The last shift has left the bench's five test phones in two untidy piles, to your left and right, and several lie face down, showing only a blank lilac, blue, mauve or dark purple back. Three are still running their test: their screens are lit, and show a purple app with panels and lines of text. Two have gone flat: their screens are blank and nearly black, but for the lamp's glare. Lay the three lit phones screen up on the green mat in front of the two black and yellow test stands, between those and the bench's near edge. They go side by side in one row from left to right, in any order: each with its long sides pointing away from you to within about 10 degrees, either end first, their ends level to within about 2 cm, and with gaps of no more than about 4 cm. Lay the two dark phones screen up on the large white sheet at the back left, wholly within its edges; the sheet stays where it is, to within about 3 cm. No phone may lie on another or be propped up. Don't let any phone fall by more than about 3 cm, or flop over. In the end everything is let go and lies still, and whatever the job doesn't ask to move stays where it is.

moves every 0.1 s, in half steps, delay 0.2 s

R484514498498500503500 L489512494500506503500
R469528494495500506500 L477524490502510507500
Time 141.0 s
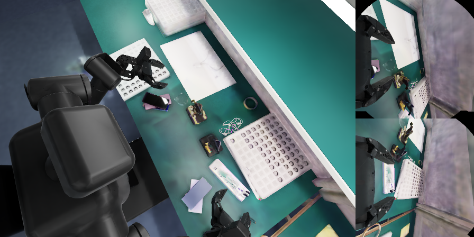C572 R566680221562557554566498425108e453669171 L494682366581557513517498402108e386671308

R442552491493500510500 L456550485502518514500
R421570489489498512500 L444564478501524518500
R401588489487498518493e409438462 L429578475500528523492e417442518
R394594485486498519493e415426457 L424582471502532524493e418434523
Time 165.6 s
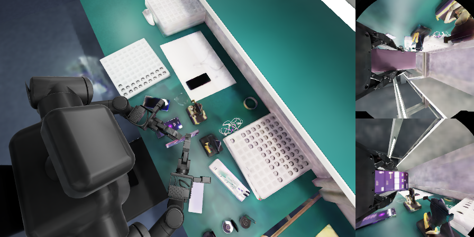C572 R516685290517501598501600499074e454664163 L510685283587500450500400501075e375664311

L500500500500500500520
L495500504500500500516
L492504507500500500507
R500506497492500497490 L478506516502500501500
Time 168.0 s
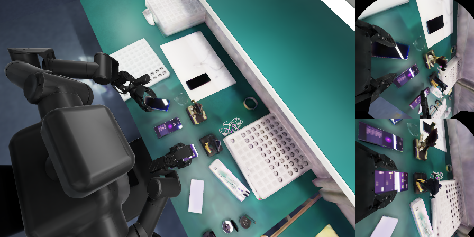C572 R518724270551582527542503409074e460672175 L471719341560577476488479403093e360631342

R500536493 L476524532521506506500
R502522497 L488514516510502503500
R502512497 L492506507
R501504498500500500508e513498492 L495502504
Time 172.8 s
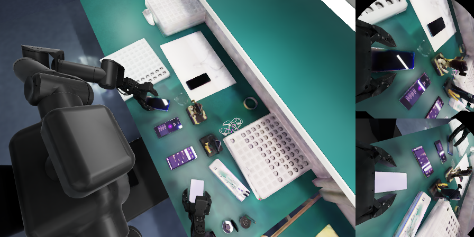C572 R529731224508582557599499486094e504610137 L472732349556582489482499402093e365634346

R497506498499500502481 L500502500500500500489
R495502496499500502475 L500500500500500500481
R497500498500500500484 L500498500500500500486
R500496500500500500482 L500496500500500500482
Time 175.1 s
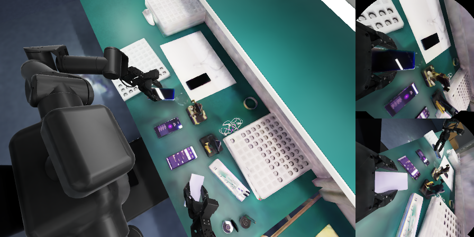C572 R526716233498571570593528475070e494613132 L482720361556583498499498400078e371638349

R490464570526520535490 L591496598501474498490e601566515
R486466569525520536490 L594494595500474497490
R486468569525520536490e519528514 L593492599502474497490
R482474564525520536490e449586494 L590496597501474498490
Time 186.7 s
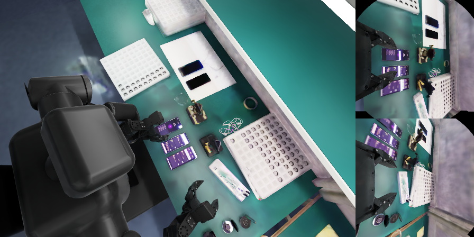C572 R540691228559567544560500420089e502592136 L488700301552582524542500409080e384670306

hold
hold
hold
hold
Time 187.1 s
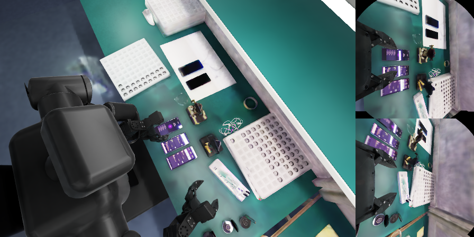C572 R540691228559567544560500420089e502592136 L488700301552582524542500409080e384670306

hold
hold
hold
hold
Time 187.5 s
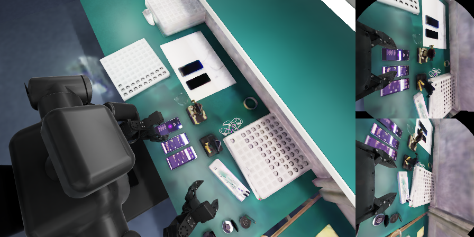C572 R540691228559567544560500420089e502592136 L488700301552582524542500409080e384670306

hold
hold
hold
hold
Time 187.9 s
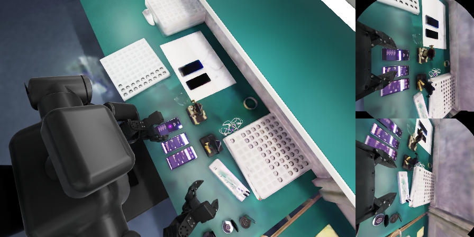C572 R540691228559567544560500420089e502592136 L488700301552582524542500409080e384670306

done
